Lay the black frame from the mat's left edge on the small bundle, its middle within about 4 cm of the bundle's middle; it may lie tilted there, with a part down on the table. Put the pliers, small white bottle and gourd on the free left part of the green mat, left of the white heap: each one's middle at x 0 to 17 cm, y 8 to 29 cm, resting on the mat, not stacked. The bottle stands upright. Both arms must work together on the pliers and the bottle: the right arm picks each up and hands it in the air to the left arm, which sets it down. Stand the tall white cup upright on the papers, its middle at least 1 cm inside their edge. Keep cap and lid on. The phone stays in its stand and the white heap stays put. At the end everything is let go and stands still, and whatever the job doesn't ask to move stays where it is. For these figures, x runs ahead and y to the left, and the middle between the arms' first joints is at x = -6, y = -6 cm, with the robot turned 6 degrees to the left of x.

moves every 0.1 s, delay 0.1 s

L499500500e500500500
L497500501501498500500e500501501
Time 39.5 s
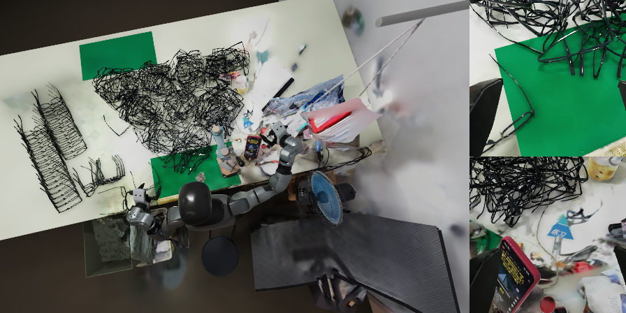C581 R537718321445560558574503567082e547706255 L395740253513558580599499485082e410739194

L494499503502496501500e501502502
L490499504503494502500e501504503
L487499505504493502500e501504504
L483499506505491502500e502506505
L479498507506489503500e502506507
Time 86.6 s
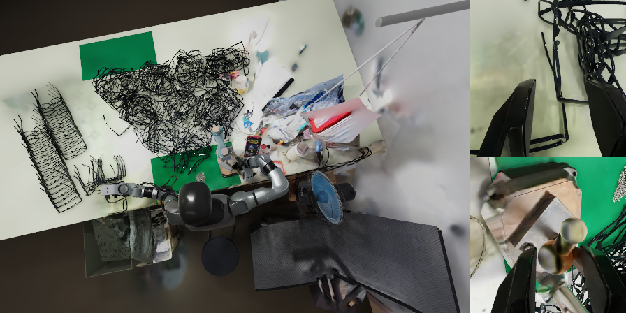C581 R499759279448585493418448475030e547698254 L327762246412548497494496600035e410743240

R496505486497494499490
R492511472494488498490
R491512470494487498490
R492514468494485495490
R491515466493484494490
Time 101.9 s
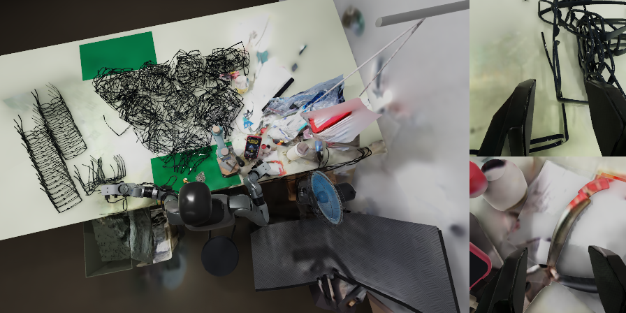C581 R542771283552567553563512423044e533740216 L327762246412548497494496600035e410743240

R507501502494522499500
R504501500492524499500
R503501498494516499500
R506500496495507497500
R509499495497502495500
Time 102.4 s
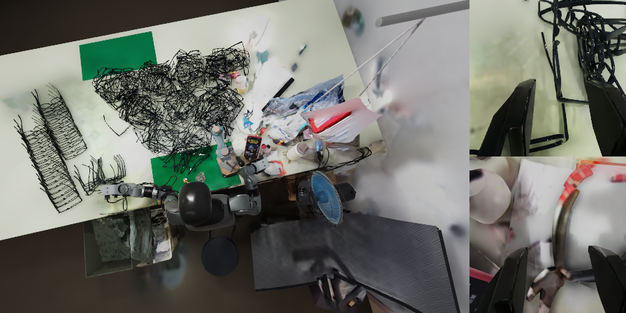C581 R542772285561572533540508409044e526748226 L327762246412548497494496600035e410743240

R505499498499501497500
R504499499
R504499499
R503500499
R502500499
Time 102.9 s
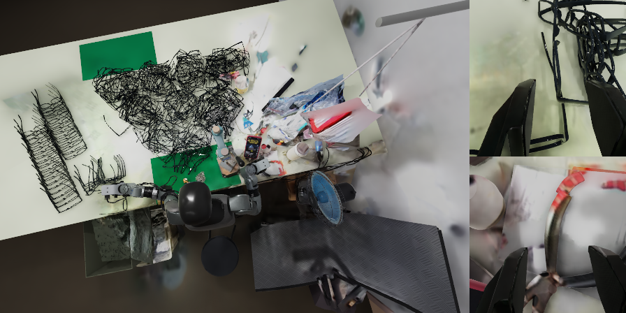C581 R543771284563571531540505408044e526748226 L327762246412548497494496600035e410743240

hold
hold
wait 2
R503507502499501500500
R506514504498502500500
R509519506497503500500
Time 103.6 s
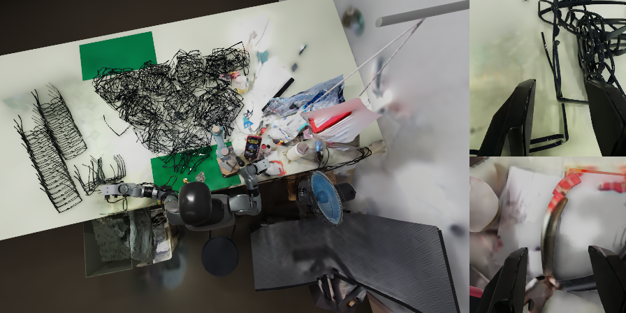C581 R544773284564571529539503408044e525748227 L327762246412548497494496600035e410743240

R509520507498503501500
R508517506498503501500e491505508
R507513505e490505507
R504508504
R504505504499500499500
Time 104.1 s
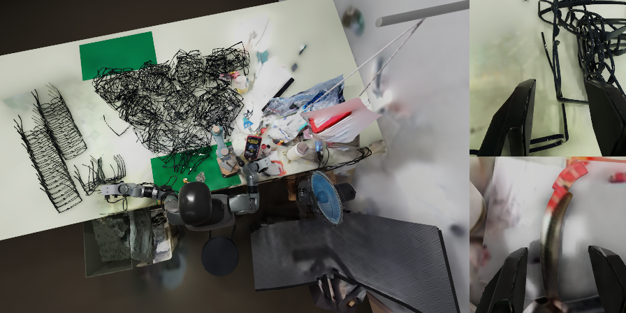C581 R547780286565572524535500406044e523749229 L327762246412548497494496600035e410743240

R501502504500500500460
R500500503500500500460
R499499502501500500471
R499499502501500500485
R499499502501500500485
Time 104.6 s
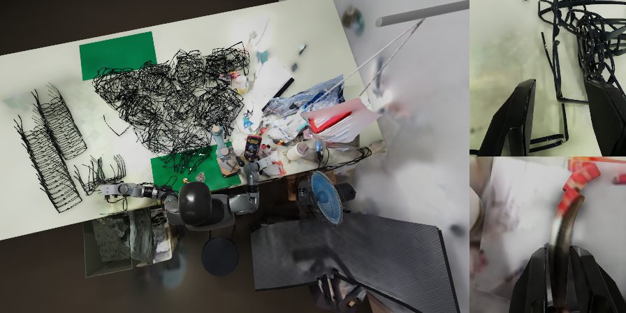C581 R548781286565572524535500406016e523749230 L327762246412548497494496600035e410743240

R499499502500500500485
R502487503501499500490
R505475505
R504478505
R500489503e497501503
R499498501e494502500
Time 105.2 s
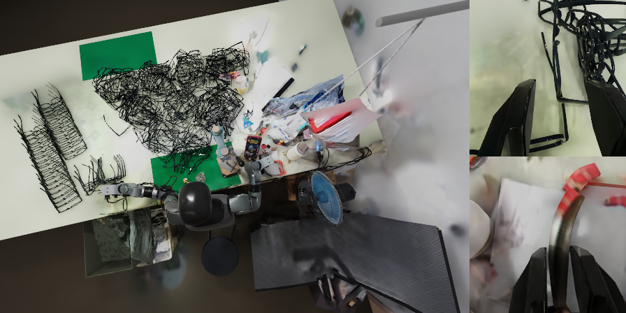C581 R550776287566571524535499406016e525749231 L327762246412548497494496600035e410743240

R500498502
R502496502
R500497502
R499498502
R500499502
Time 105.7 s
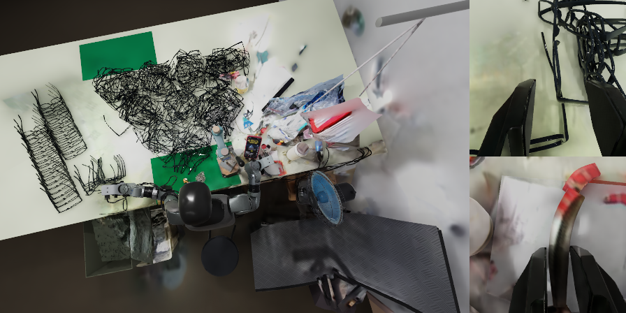C581 R549775287565572524535500406016e524749231 L327762246412548497494496600035e410743240

hold
hold
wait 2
R502501503505494498490
R504501506510488496490
R503499507512483495490
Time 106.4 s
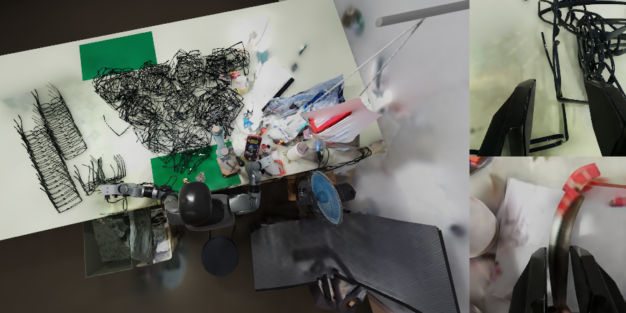C581 R550776288564571529539503408016e524749229 L327762246412548497494496600035e410743240

R500496509513481495490
R498493509513480496490
R497492508513480496490
R496491507512480496490
R495491506511480497490
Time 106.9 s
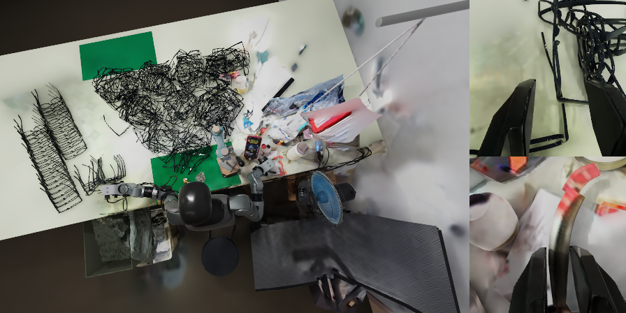C581 R551775290556559558564514425016e528745218 L327762246412548497494496600035e410743240

R493492504511480498490
R492493502510479499490
R491495499509479499490
R492497497508479500490
R491497492507479500490
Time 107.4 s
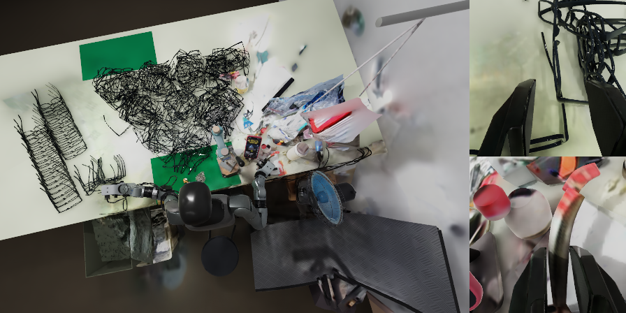C581 R547772292534548581585521452016e531738209 L327762246412548497494496600035e410743240

R491496489507479500490
R489494485507479500490
R489492482507479499490
R488489479506479498490
R487488478506479498490
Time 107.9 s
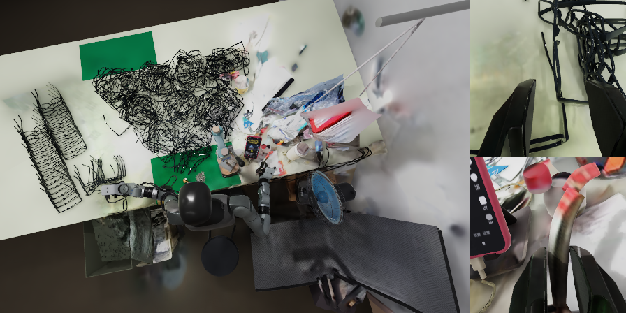C581 R541771286504540592596525485016e532731203 L327762246412548497494496600035e410743240

R485486478506479498490
R486486477507480498490
R485487477506480497490e496489490
R485488477505480497490
R483490478504480496490
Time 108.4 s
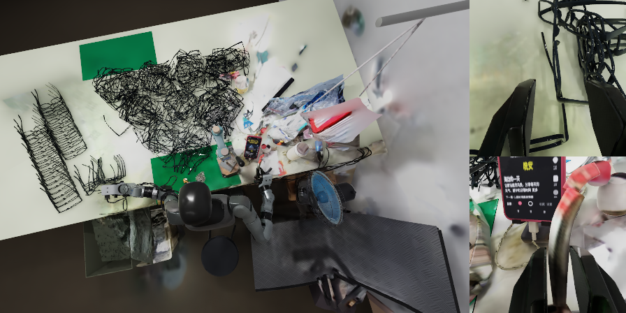C581 R531765277470531590595523523016e533725198 L327762246412548497494496600035e410743240

R482491479503479496490
R479493482503479495490
R477495483502480495490
R475497484501480495490
R472498484500480495490
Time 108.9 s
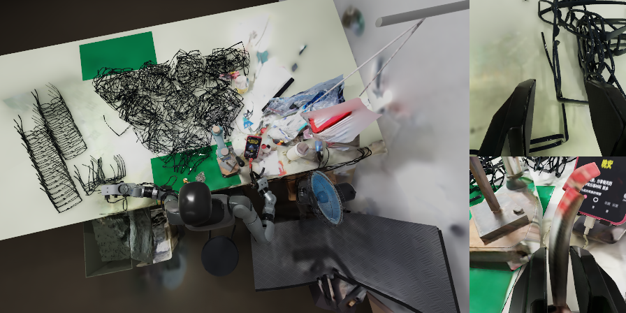C581 R521763271446531578584515552016e534723198 L327762246412548497494496600035e410743240

R470497485501479494490
R469498484501479494490
R469499485501479494490
R469499485501480495490
R468500486501480495490
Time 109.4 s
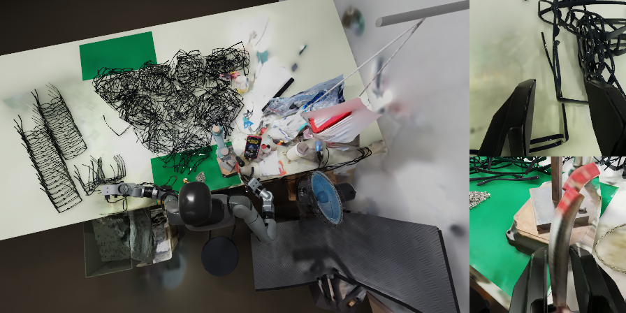C581 R506762265424536555560505580016e537721200 L327762246412548497494496600035e410743240

R468500486501480495490
R467500486501480495490
R467500487501480495490
R466500488502479495490
R465500488502480496490
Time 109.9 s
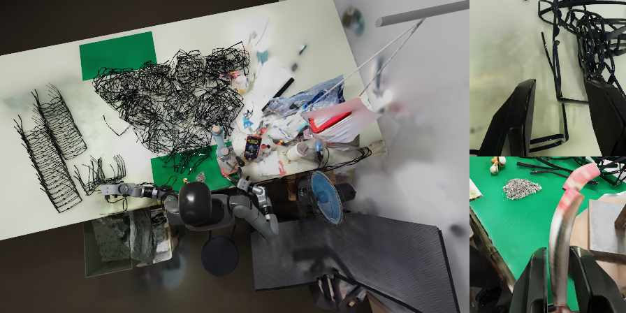C581 R493762260415542531534498594016e541722205 L327762246412548497494496600035e410743240

R465500488502480497490
R465500487502480498490
R465501487502479498490
R465501485501479498490
R466503484499479497490
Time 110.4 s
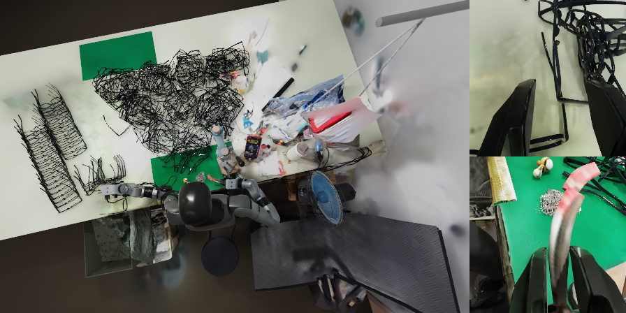C581 R478762258412546506501489599016e543729217 L327762246412548497494496600035e410743240

R466504482497479497490
R469508482495480496490
R473509482494483496490
R478510484493487496490
R487508488494492496490
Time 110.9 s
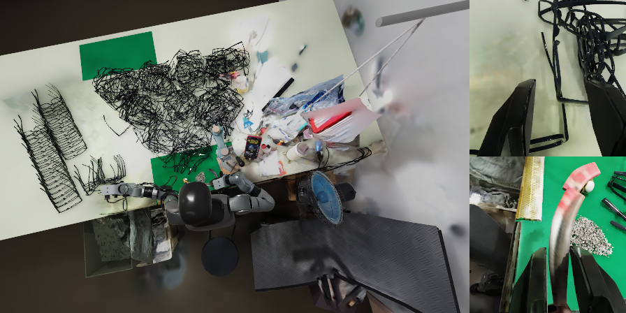C581 R464764254416551480471489595016e539739233 L327762246412548497494496600035e410743240

R490507489495494496490
R491506490495494496490
R489505492496494497490
R491505492496495497490
R492505492496495498490
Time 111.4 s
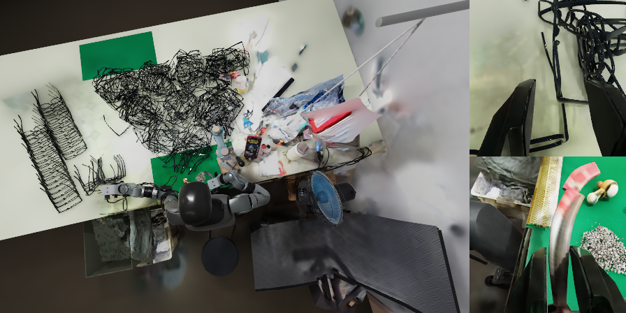C581 R459766251422555470461496592016e534742241 L327762246412548497494496600035e410743240

R492504493496495498490
R492504493497495498490
R493503494497496498490
R496502494497498499490
R497500496
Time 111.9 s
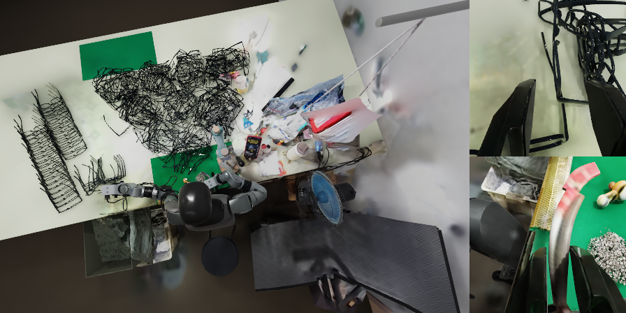C581 R457768250426558465456499590016e531744244 L327762246412548497494496600035e410743240

R498499496
R498498496
R498498496
R498498496
R498498497
R498499498
hold
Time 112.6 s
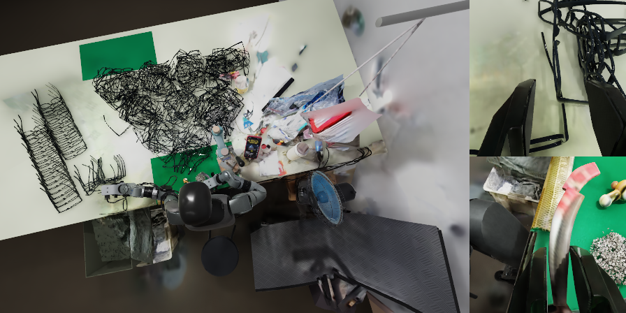C581 R456768249427557464456501590016e530744245 L327762246412548497494496600035e410743240

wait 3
L497492499500501503500e499500498
L488469496499504512500e495500492
L479434495496510525500e489500483
L478399501493517538500e484498475
L492376519488527546500e482495469
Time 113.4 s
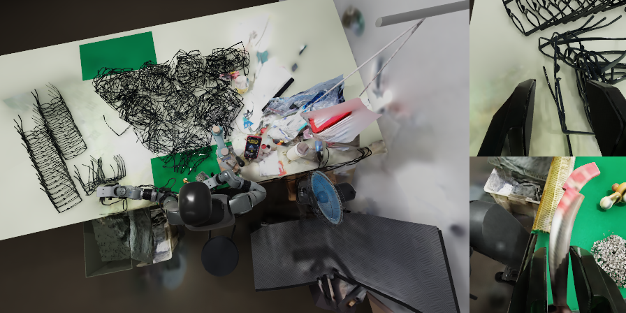C581 R456768249427557463456501590016e530744245 L322748244405532501501500600035e408743236

L516368543482536549500e481492466
L547378567474544549500e481487464
L577406586468549546500e483484465
L598445591463551540500e485482468
L607482584461548533500e488481473
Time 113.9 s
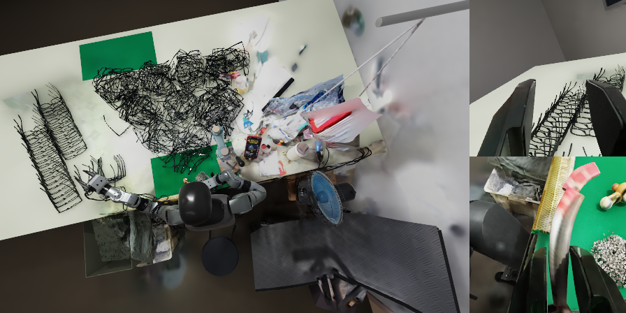C581 R456768249427557463456501590016e530744245 L336698268423477560543550575035e400738221

L600510565463542526500e490481479
L582523543469533519500e493485484
L552520522480521511500e496490490
L523508507491509505500e498495496
L505499499498502501500
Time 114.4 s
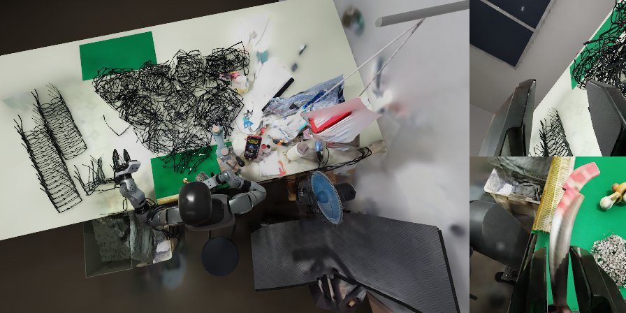C581 R456768249427557463456501590016e530744245 L373703292473499596546588514035e396732213

L497495496
L495494496
L494494496
L494494496
L494495496
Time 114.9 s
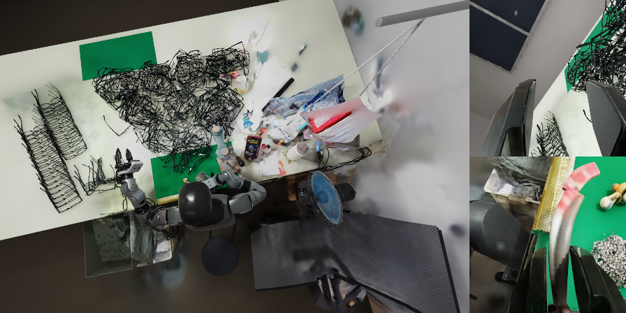C581 R456768249427557463456501590016e530744245 L374703292475500597545588511035e396731213

L496497497
L498499499
hold
hold
L508511503496503499500e501501498
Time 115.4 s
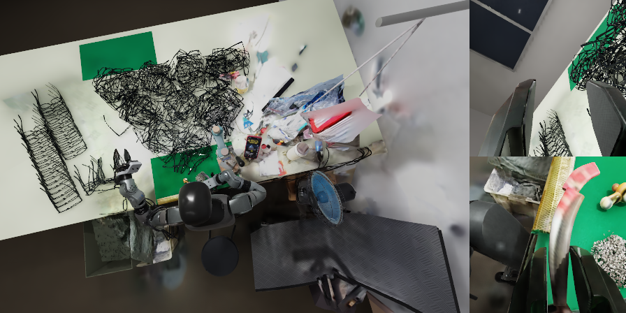C581 R456768249427557463456501590016e530744245 L373702291474499597545588513035e396731212

L529538509485512496500e501501494
L561575509469525491500e503500488
L592607496455537485500e504500483
L616621468446545479500e505498480
L583579470464531485500e503499487
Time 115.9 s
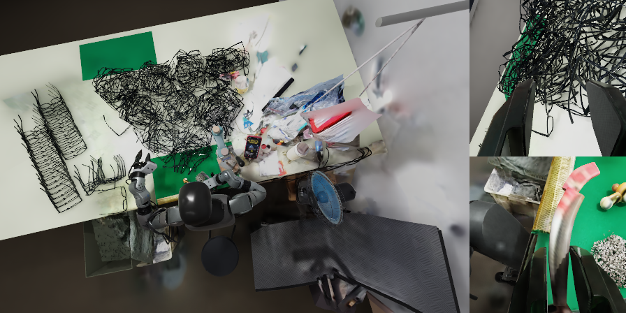C581 R456768249427557463456501590016e530744245 L395730291506540591552577463035e397731208

L587569446462533482500e504498486
L596564419456537477500e505497484
L575546433466528481500e504497487
L567525429469526480500e504497489
L560513427471525480500e504497489
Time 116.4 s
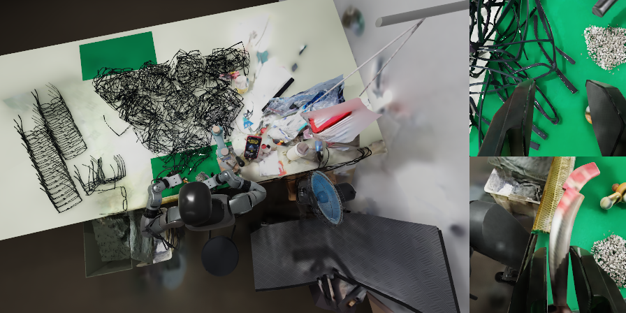C581 R456768249427557463456501590016e530744245 L431759266556572541535524409035e398729201

L551507434474522482500e504497490
L528500465487512489500e502499495
L512499487495504495500
L506499494498501497500
L505499496
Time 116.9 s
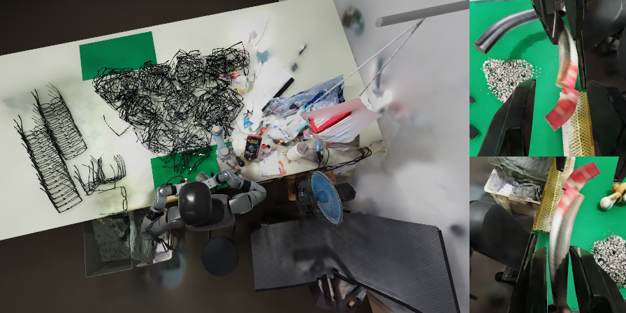C581 R456768249427557463456501590016e530744245 L444761248573567510517496402035e399729199

L504499497
L504499497
L503499498
L502500498
L501500499
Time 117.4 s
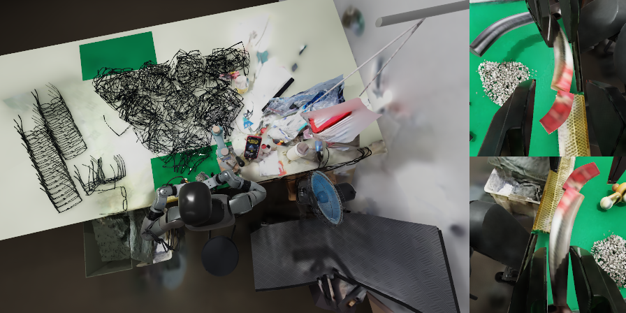C581 R456768249427557463456501590016e530744245 L445761248574566509517495402035e399729198

hold
hold
hold
L502503501
L504506501
L505508501
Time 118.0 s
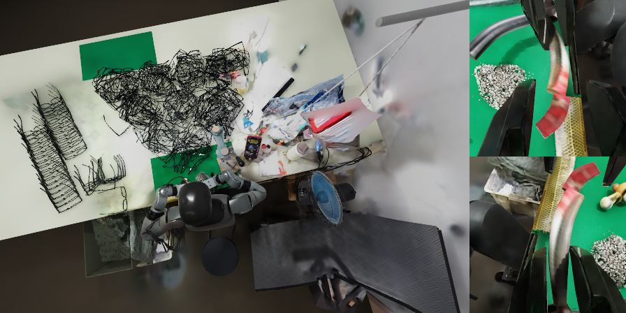C581 R456768249427557463456501590016e530744245 L446761247575565508516494401035e399729198

L504509501
L504508501
L503508501
L503507501e496497504
L502506501500499502500e496496504
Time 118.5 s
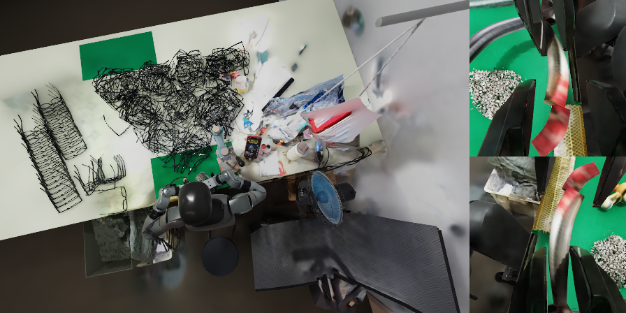C581 R456768249427557463456501590016e530744245 L449764247576565508516494401035e400730199

L503505501
L504504501
L503504500
L501503500
L500503501
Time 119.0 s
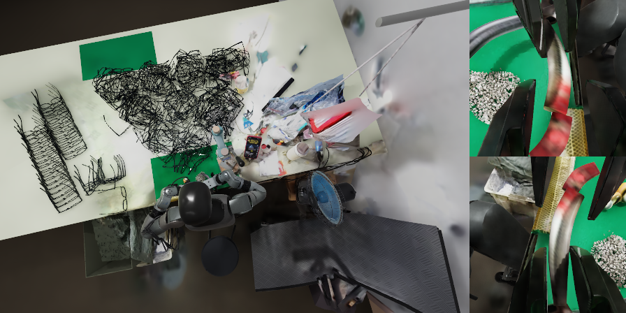C581 R456768249427557463456501590016e530744245 L450766247575566508516493402035e399730200

L501504501
L501504501
L501505501e497496503
L501505502e496496503
L501504501
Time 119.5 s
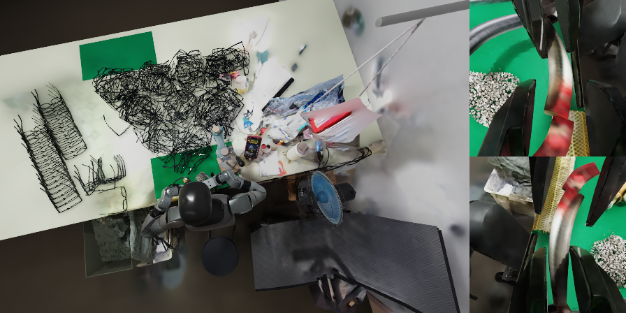C581 R456768249427557463456501590016e530744244 L451767247574566509517494402035e399730201

L503502501500499500500
L502502500
L502503500
L501502500
L500502501501500501465
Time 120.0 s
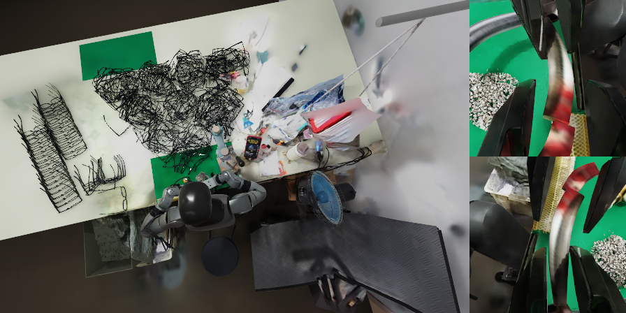C581 R456768249427557463456501590016e530744244 L452768247575566508517493402035e398730202

L499501502501500501465
L499501501500500501479
L500501501500500501481
L500501501500499501481
L500501500500500500481
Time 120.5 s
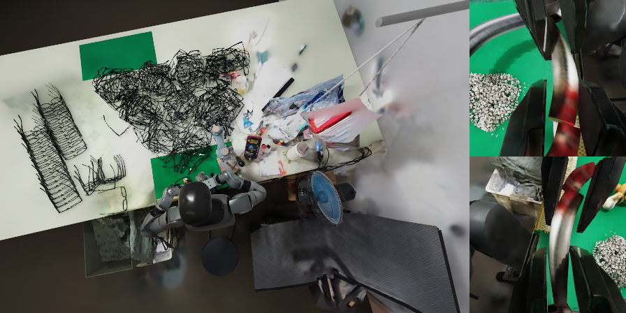C581 R456768249427557463455501589016e530744245 L452769247574566509517494402019e398730202

hold
hold
hold
hold
R500499500500500500525
R500500500500500500525
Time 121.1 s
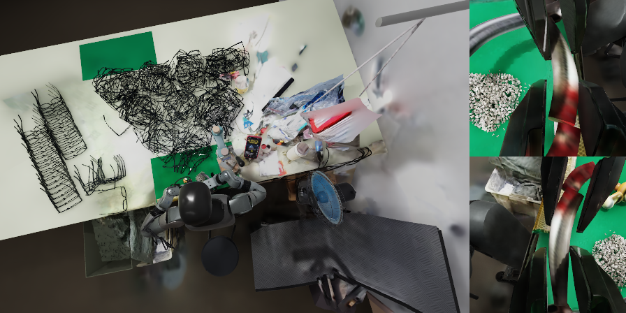C581 R456768249427557463456501590018e530744245 L452769248574566509517494402019e398730202

R500500500500500500520
hold
hold
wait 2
R513493505
R525485510
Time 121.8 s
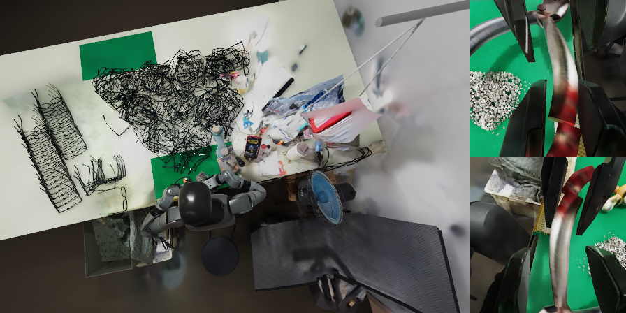C581 R456768249427557463456501590040e531744244 L452769248574567509518494402019e398730202

R525490516505506503524
R517500521509512506524
R517508523512516506513
R521510526513518505500
R526506524510519505500
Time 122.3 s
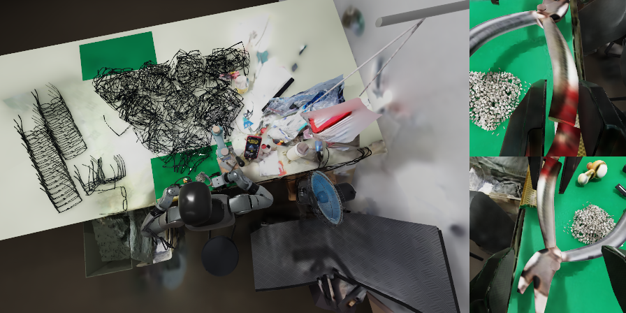C581 R466768256420556479470493595063e539739236 L452769248574567509518494402019e398730202

R529501522508520506500
R532497520505520507500
R533494519502520508500
R535493519500521507500
R536493518499521507500
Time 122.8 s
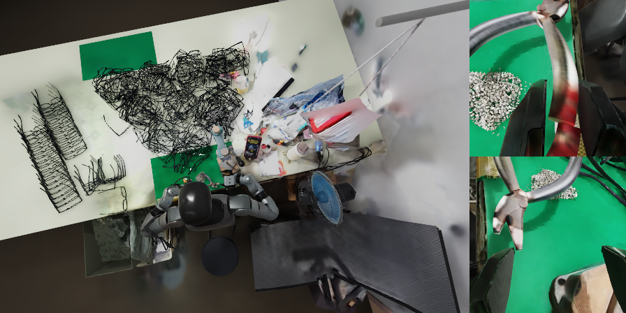C581 R481769265414550511504485599063e543732221 L452769248574567509518494402019e398730202

R538493517498521507500
R538494517497521507500
R540495516496521507500
R541496515495521507500
R543498514494521507500
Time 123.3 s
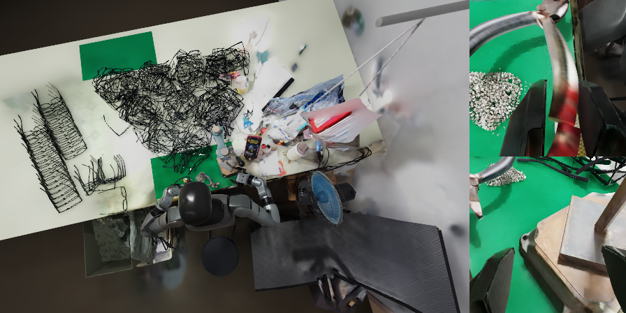C581 R496767271416543533532491594063e544728214 L452769248574567509518494402019e398730202

R544499514494521507500
R531500510496515505500
R532500509496514505500
R536501510495515505500
R531501508496513504500
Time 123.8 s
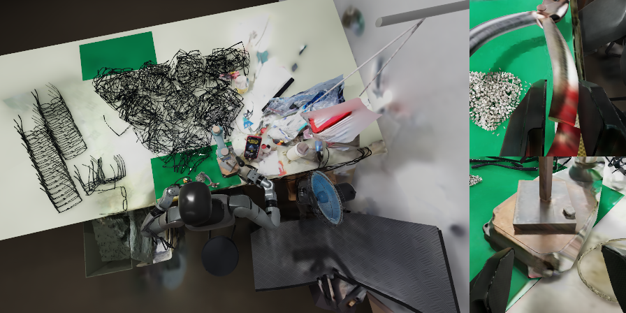C581 R510767276422538550554501584063e543727212 L452769248574567509518494402019e398730202

R532502510497514504500
R536503513497516505500
R535503512497515504500
R536505514498515502500
R538506517499515501500
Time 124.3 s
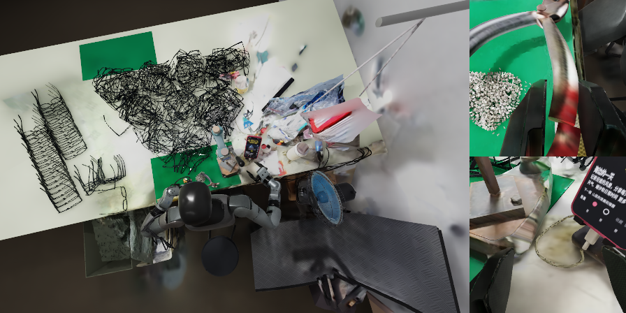C581 R523768281431535563570509571063e543728213 L452769248574567509518494402019e398730202

R539507518499516500500
R539509519499516498500
R539510520499516496500
R537509520500515495500
R529507512499511496500
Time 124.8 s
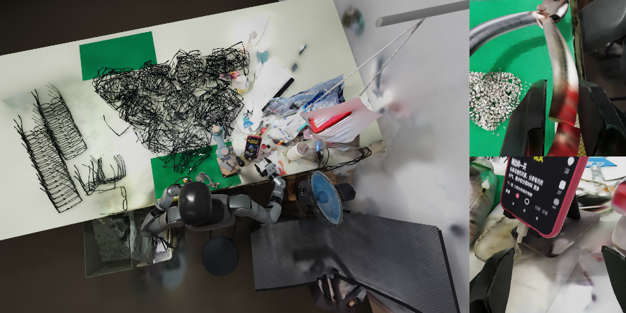C581 R536771290445535576583508555063e543732218 L452769248574567509518494402019e398730202

R525506510499508495500
R523505510499507495500
R522504510499507495500
R519504507499507496500
R516503505499506496500
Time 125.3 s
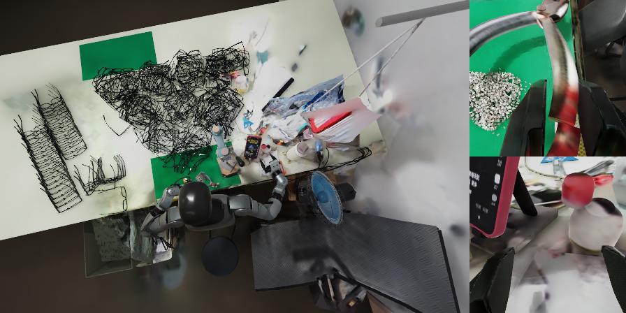C581 R544773296456537582589505546063e543734223 L452769248574567509518494402019e398730202

R514502505500505496500
R514502504500504497500
R514501504500504497500
R513501504500504497500
R511500503499503497500
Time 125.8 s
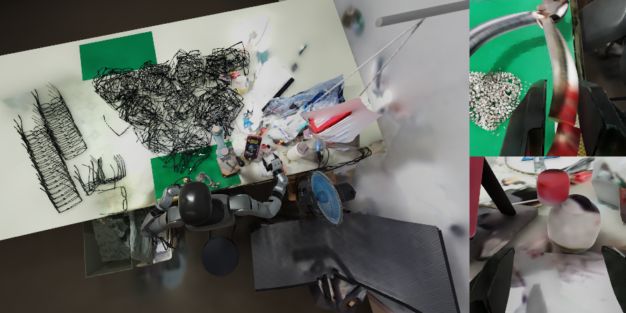C581 R548774298462537584591503540063e542735225 L452769248574567509518494402019e398730202

R509499502500502497500
R508499500499502498500
R507499499
R506499499
R505498500
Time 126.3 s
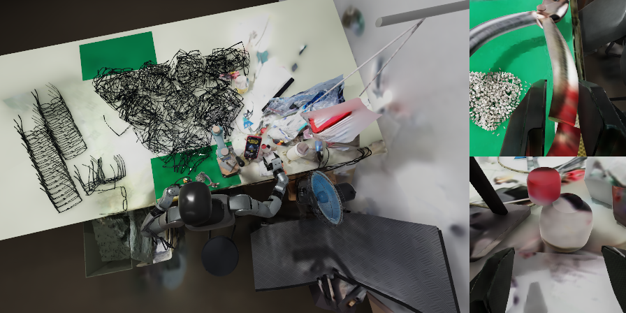C581 R549775299464538585592502539063e543735226 L452769248574567509518494402019e398730202

R505499499
R504499499
R503500499
hold
hold
